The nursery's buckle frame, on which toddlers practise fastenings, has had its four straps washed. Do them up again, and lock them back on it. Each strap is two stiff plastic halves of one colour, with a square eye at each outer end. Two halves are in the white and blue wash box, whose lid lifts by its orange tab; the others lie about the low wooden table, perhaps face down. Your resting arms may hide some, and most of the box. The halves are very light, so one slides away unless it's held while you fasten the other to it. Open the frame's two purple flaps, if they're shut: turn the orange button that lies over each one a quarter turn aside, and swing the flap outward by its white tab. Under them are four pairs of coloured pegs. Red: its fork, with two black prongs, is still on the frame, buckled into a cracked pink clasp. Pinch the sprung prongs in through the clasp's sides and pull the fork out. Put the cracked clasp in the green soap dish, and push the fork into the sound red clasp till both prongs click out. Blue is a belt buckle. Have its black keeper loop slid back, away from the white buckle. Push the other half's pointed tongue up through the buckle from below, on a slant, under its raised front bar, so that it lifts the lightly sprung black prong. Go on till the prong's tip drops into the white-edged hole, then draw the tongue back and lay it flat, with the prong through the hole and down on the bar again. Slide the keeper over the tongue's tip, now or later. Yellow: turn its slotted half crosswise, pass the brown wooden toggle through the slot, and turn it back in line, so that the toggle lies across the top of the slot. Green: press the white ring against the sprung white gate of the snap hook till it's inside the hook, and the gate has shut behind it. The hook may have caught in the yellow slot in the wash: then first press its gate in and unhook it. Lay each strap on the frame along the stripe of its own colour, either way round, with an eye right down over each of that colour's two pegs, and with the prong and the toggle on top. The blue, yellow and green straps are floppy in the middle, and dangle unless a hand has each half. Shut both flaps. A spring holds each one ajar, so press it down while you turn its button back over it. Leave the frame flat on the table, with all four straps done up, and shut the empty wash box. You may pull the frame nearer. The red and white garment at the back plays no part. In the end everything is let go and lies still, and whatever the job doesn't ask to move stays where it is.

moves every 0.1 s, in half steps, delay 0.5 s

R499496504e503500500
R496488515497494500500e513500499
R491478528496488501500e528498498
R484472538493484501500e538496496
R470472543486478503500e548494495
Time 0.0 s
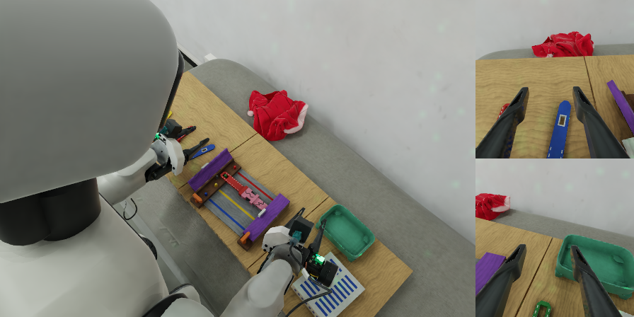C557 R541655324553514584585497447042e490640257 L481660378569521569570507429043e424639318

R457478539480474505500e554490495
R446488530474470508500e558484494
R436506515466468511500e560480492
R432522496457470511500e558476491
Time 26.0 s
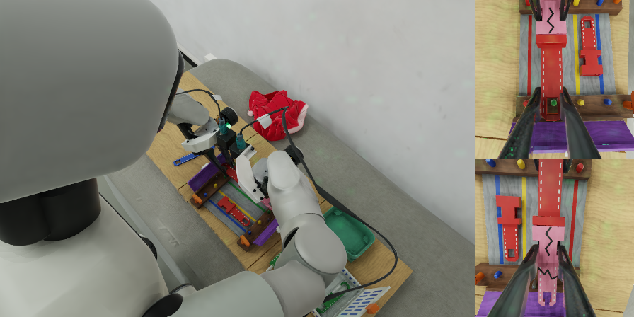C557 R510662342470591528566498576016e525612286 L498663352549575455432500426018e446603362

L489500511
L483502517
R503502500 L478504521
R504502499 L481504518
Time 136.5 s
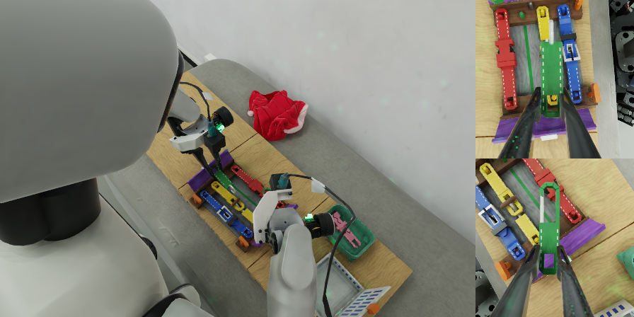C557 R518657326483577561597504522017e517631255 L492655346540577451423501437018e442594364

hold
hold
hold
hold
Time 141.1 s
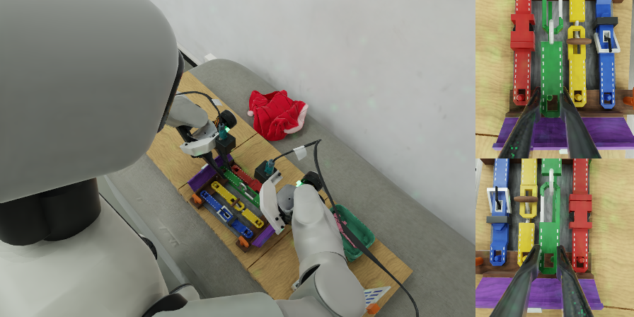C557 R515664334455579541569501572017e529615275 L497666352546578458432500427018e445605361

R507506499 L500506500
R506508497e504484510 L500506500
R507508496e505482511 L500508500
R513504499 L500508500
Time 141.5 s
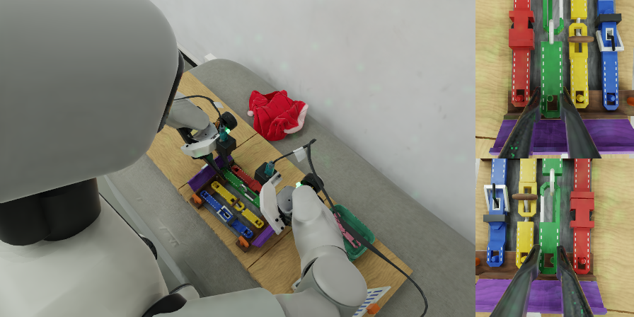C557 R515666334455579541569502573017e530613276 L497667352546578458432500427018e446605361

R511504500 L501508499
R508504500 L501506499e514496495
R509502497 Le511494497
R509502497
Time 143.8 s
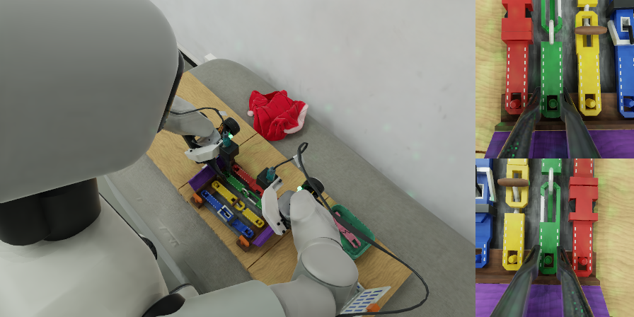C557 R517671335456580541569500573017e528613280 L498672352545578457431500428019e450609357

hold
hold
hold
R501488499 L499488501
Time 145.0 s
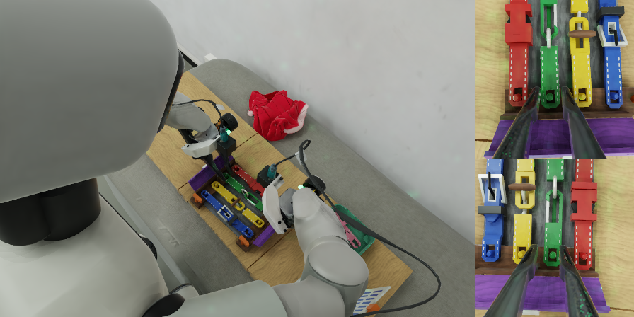C557 R517665333455580540568502573022e531608278 L497666353545578456431500428022e448603360

hold
hold
hold
hold
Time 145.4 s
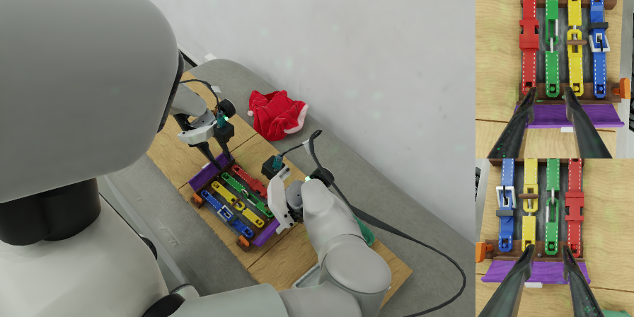C557 R518658332456580541569501573027e534603276 L496659354545578457431500427028e445597363

hold
L493500490501490501493
L488502481501480504493
L483502480501478504495
L487500487500486503500
L487500487500486503492
L485502481501480504492
L482504478501478504500
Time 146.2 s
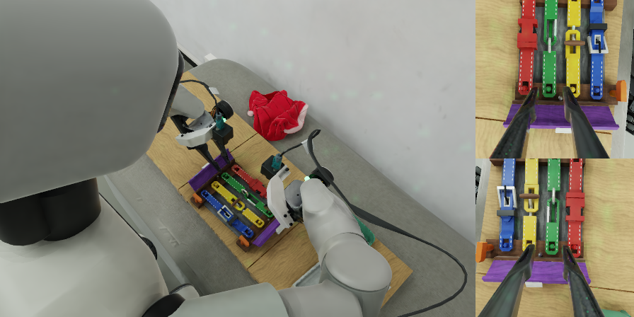C557 R518658332456580541568501573027e534602276 L495659353547579460435500424023e443597364

L489502486500484503500
L488504484500484503495
L485504481501480504495
L482504478500478506500
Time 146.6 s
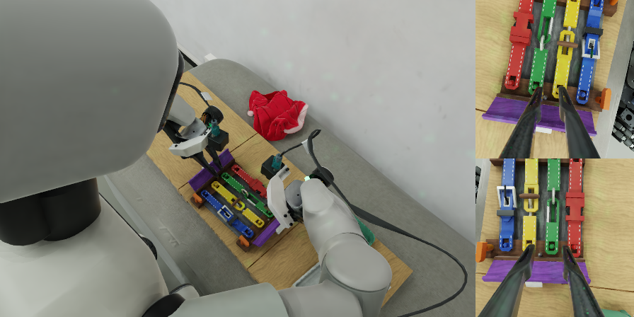C557 R518657332456580541568501573027e535602276 L492659349550581468448499415013e439596365

L487502487500486503500
L488502484500486503494
L483502480501478504494
L481504477501476504500
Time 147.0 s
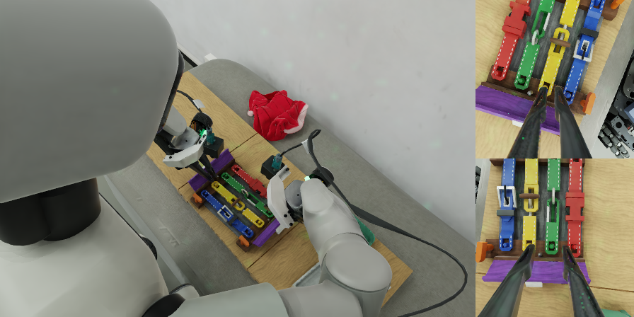C557 R518657332456580541568501573027e535602276 L489660345552582476460499408006e437596366

L489502486500486503500
L488502484499486504500
L485502481501478504500
L481504477501478504500
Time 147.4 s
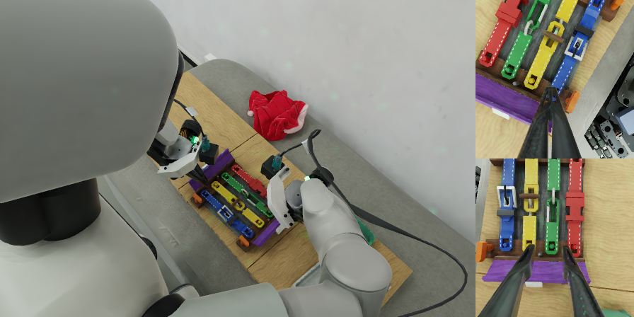C557 R518657332456580541568501573027e535602276 L486660342553583483472499404000e435597366

L488504481500488503500
L493514487499492501500
L496522490499492501500
L494528491500492503500
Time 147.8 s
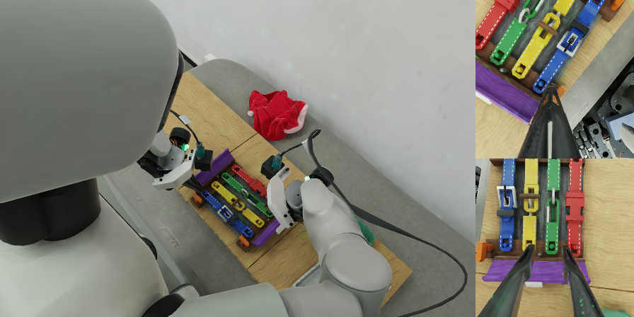C557 R518657332456580541568501573027e535602276 L483660339552585492486499401000e435599365

L494528491501492501500
L493526490500492503500e482540487
L504516499e483530491
L511508511
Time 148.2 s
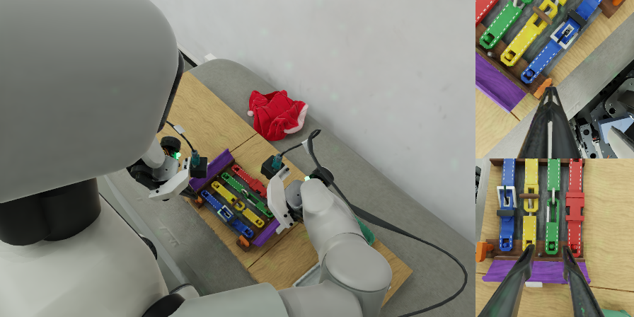C557 R518657332456580541568501573027e535602276 L481662336551586498496500400000e435602365

L518500516
L518498516
L517500517
L515500519
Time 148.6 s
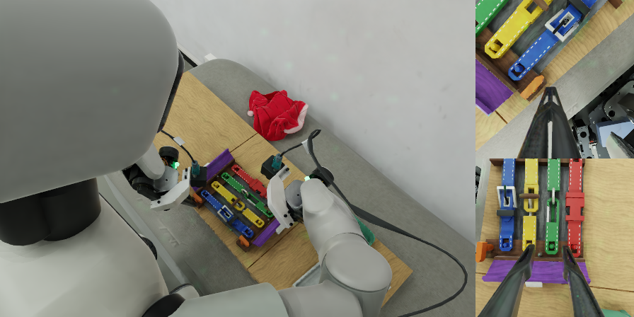C557 R518657332456580541568501573027e535602276 L480668335550587501502500400000e434608363

L503500517
L491500517
L484502518
L483502517e473500501
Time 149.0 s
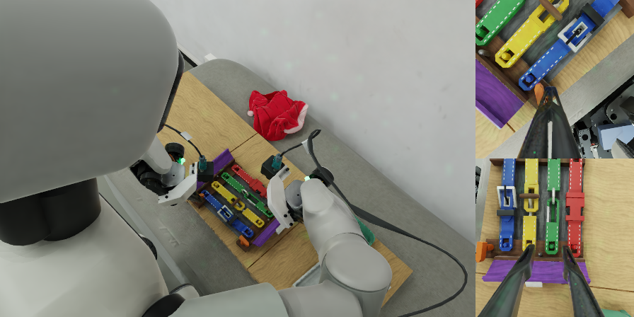C557 R518657332456580541568501573027e535602276 L484668338550587501502500400000e434608363

L480500511e473502501
L479500504
L486502500
L499464501500500500530
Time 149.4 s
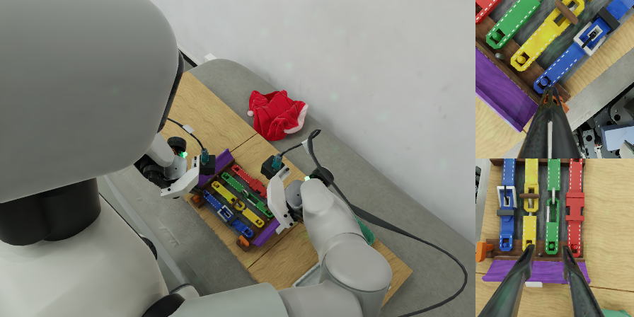C557 R518657332456580541568501573027e535602276 L483668341550587501502500400000e433607363

L508424503500500500530
L511446506500500497520
L506486503
hold
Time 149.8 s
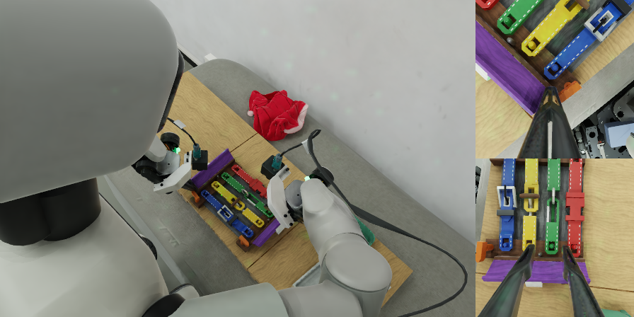C557 R518657332456580541568501573027e535602276 L480667344550587501502500400000e428606364

hold
R500498489500494500500 L494498503499516499500
R499496476501488501500 L491496506497532497500
R500498483499492501500 L494496508500518497500
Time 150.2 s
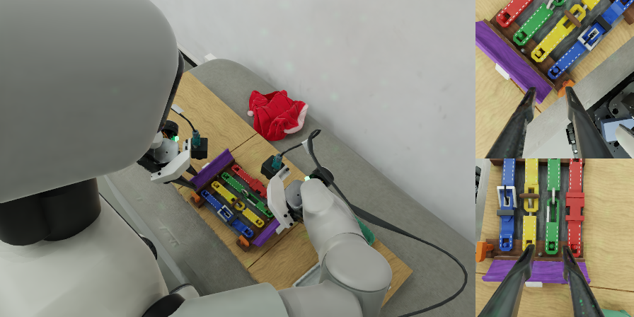C557 R518657332456580541568501573027e535602276 L481658344550587501502500400029e426601365

R500498483499492501500 L494496508500518497500
R498496475500488500500 L490496507497532497500
R499498482500492500500e504480499 L493496507499520499500
R497496483500492503505e503478503 L493498507499518499505
R499494476499488501505 L491498506496530496505
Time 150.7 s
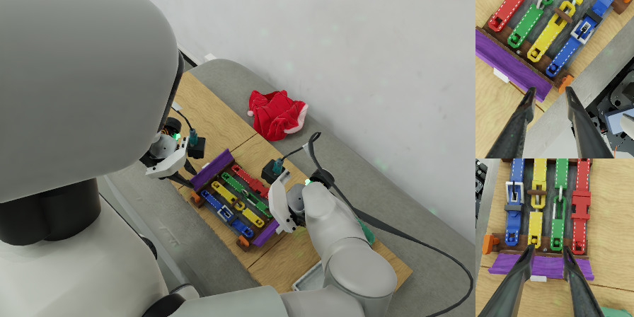C557 R518657330453579539565501576027e535602274 L480657344551586493489498401029e425599366

R500498483500492500500 L494498508499520499500
R500500483500492500500 L493500507499520499500
R498500475499486501500 L490500507497532497500
R499502482499492501500e501482504 L493500507499520499500
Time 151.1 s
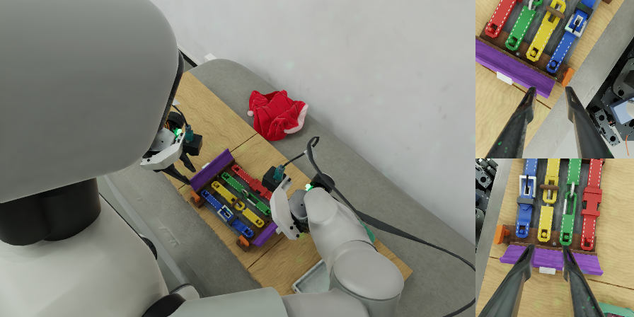C557 R518656326450579535559502581029e536599272 L478657345550585481469497405031e423597366

R499504482501492501500e501480507 L493502507500518497500
R499506476500486500500 L490504507497530497500
R500504483499492501500 L494502506499520499500
R499506482499492501506 L496504504497520497500
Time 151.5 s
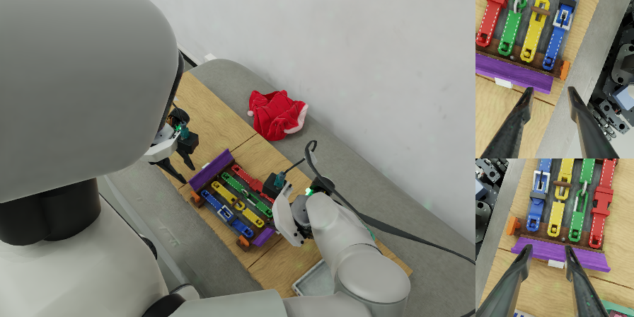C557 R518655322447579532554502584031e537598271 L477656346547583470453495412034e422596366

R498510475499488501506 L490506504496530496500
R497508480499492501500e498488507 L493506504499520499500
R497508480499492501500e500488508 L493508504499522499506
R499508476500488500500 L489510505497532497506
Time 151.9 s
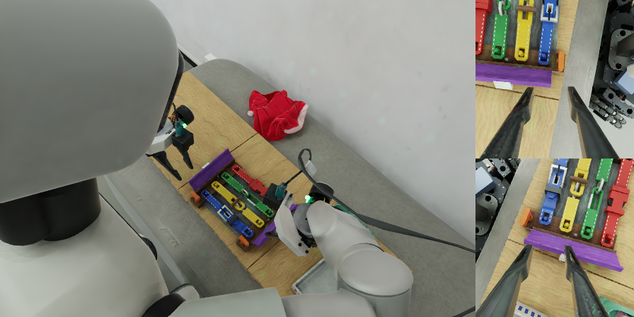C557 R518656318444578528547502588031e537595271 L475656348543582461438495422034e423595366

R497506480499492501500 L493508504497520500500
R497508480499492501500 L493508504497520500500e527492502
R498512475500488503500 L490510504497530497500e534492501
R497510480499492501500 L494506506499522499500
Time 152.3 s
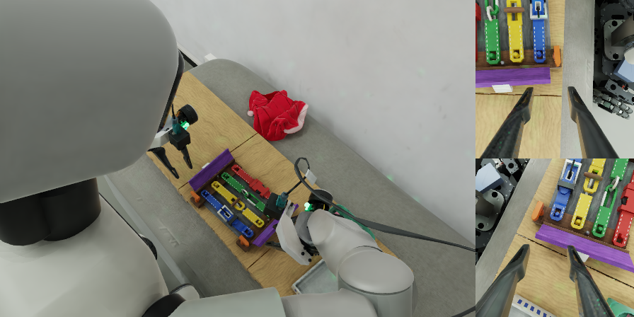C557 R517657313442578524541503591036e538594271 L473657349536580452424496436036e425596366

R500516489499496501505 L494514503499516499500
R500522489499496501505 L491524506499520499500
R499526487499496501500 L490526504497520500500e534512495
R494526497 L499526496499512501500e531510495
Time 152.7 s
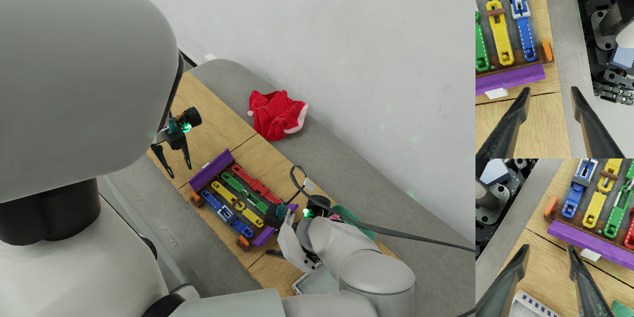C557 R517659310440577520535502594036e538594270 L472659350529578445414496449039e428596366

R489526505 L509524492
R489518505 L509518492
R486506511 L513504487
R480498517 L519496482
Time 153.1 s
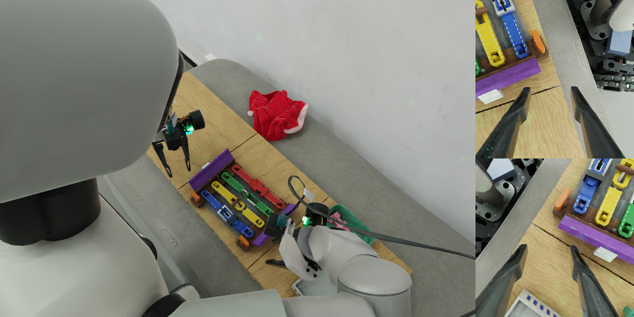C557 R517662307438577518531503595040e537597270 L470662351522577440408497462039e432598366

R479496515 L519496482
R483494517 L519496482
R480494519 L519494479
R480496517 L516494482
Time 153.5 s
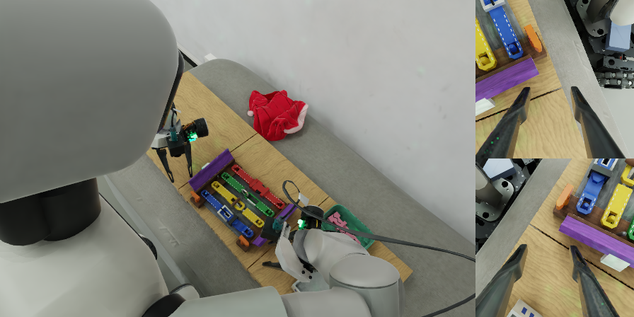C557 R515666308438577518531503595040e536599272 L472666349519577439406496465039e437600365

R481504515 L517504483
R483512517 L519512482
R484514512 L516512485
R491512511 L513510493
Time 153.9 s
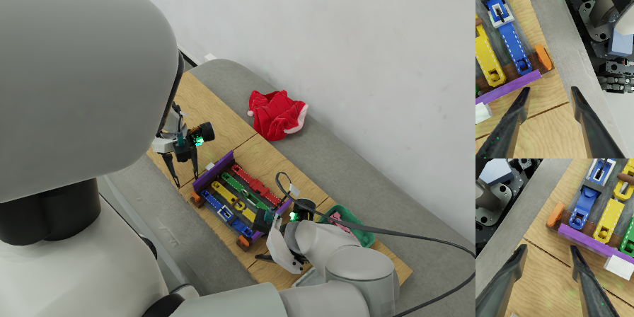C557 R511665312438577518531503595040e536600275 L476665345519577439406496465039e439600364

R498510513 L513510502
R504508513 L514508506e523504492
R508510511e488504520 L513508510e523504492
R507508507e491500517 L510506510
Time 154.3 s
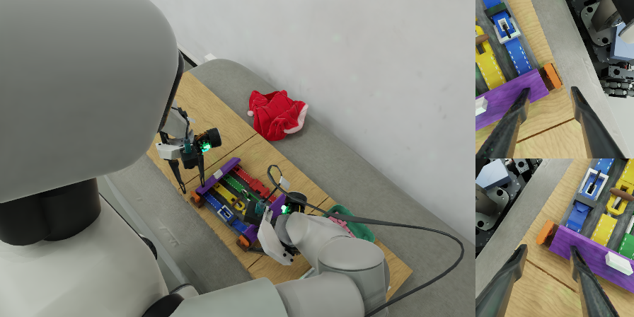C557 R508666315438577518531503595040e534601278 L479666342519577439406496466039e442601363

R507504504 L504504504
R504502504 L503504503
R503502503 L503502503
R501502504499498499494 L504502501
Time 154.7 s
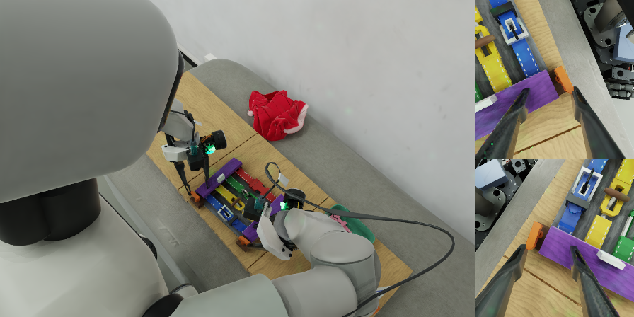C557 R509668318438576518531503595040e533603280 L481668343519577439406496465039e445602362

R500502503499498499494 L503502500
R499502504500500500494 L504502499500500500494
R500502506 L504502499500500500494
R497500503500500500495 L503500497499500499493
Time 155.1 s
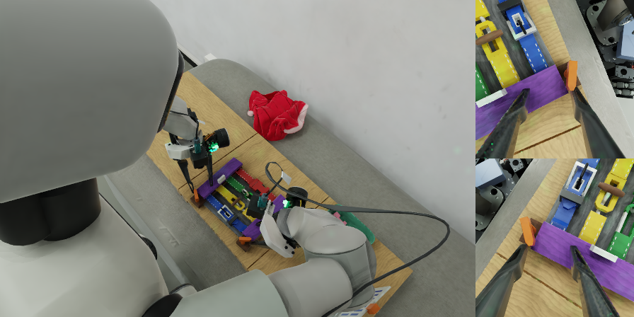C557 R510668319438577518531503595041e532603282 L483668345520577439406496465039e447603361

R496500501 L501500496
R496500501501500501494 L501500496500500500494
R496500501501500501495 L501500496
R494500500499500501494 L501500496499500499495
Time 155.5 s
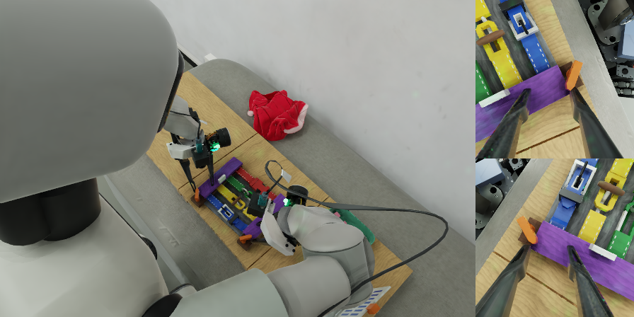C557 R511669320439577517531503595034e531603283 L484669345519577439406496465034e447604361

R494500500 L501500496
R496500501
hold
R507474496 L496472507
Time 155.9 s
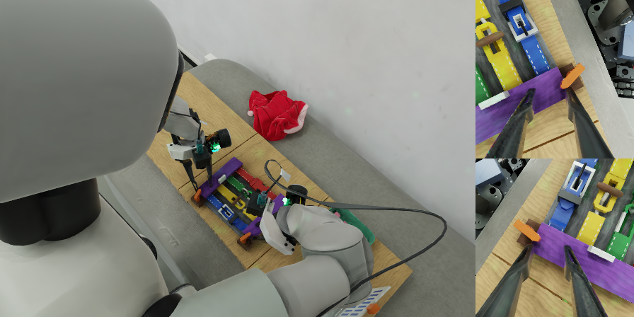C557 R510668320439577518531503595027e531603283 L484669344519577439406496465027e447604361

R516446490 L490446515
R520436492501500499518 L491436520503500500517
R513440493501500499518 L493438515501500501517
R507466496500500500509 L497466508501500501510
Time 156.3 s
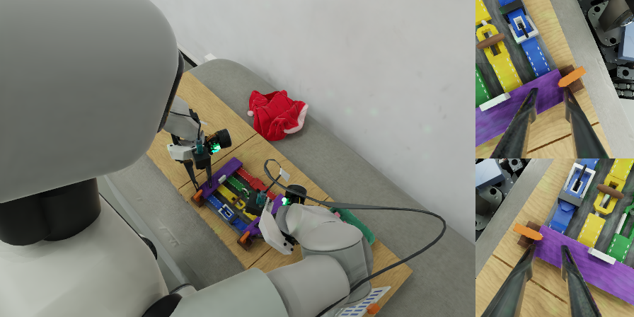C557 R510668320439577517531504595024e531602283 L484669344520576439406497465025e447603361

R504490499 L499492504
hold
hold
hold
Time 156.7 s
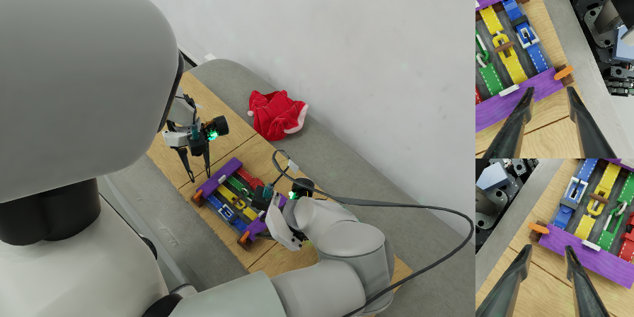C557 R512658319438577517531503595036e534596280 L482658346520576438406497466036e444596364

R501502499500502500500e501500496
R503500497504510504500e504502487
R506498494508522509500e510502473
R510498490511532511500e512504461
